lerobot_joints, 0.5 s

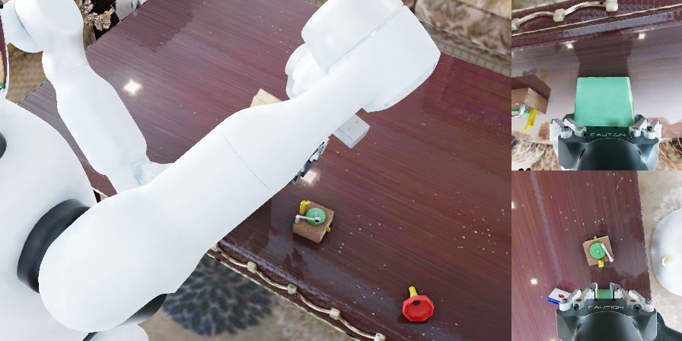R joints 65 66 -126 95 -101 23 30, 485 -169 146, 4 13 -99, -98 18 -1, 24. L joints -19 -78 102 -105 76 34 70, 481 -39 54, 80 -15 -58, 19 98 0, 89. Camera -165 -493 1064, 52 34 -78, 54 -84 0
{"right_j1.pos": 64.8, "right_j2.pos": 65.6, "right_j3.pos": -126.1, "right_j4.pos": 95.1, "right_j5.pos": -100.6, "right_j6.pos": 22.8, "right_j7.pos": 30.1, "right_grip.pos": 24, "left_j1.pos": -19.3, "left_j2.pos": -77.9, "left_j3.pos": 102.0, "left_j4.pos": -104.6, "left_j5.pos": 75.8, "left_j6.pos": 33.8, "left_j7.pos": 69.8, "left_grip.pos": 88}

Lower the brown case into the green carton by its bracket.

{"right_j1.pos": 61.4, "right_j2.pos": 66.7, "right_j3.pos": -128.3, "right_j4.pos": 91.7, "right_j5.pos": -108.6, "right_j6.pos": 15.1, "right_j7.pos": 33.5, "right_grip.pos": 24, "left_j1.pos": -19.3, "left_j2.pos": -77.9, "left_j3.pos": 102.0, "left_j4.pos": -104.6, "left_j5.pos": 75.8, "left_j6.pos": 33.8, "left_j7.pos": 69.8, "left_grip.pos": 48}
